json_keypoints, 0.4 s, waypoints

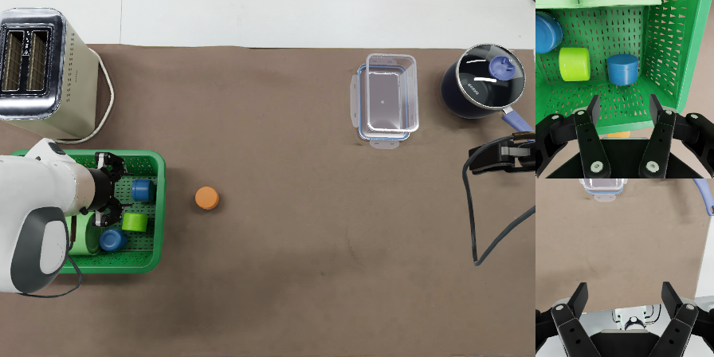R 536 -340 399, 2 -10 -99, -5 -99 10, 87. L 541 287 132, 13 -16 -98, 99 -4 14, 60. Camera 446 7 862, 16 -2 -99, 0 -100 2
{"right": {"points": [534.4, -327.7, 518.5, 539.1, -286.6, 393.8, 533.5, -393.0, 404.5]}, "left": {"points": [525.6, 305.9, 249.2, 580.6, 285.3, 137.1, 501.3, 288.4, 126.3]}}

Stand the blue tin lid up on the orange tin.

{"left": {"points": [539.2, 317.3, 162.5, 589.1, 293.4, 48.8, 509.4, 294.4, 41.7]}}
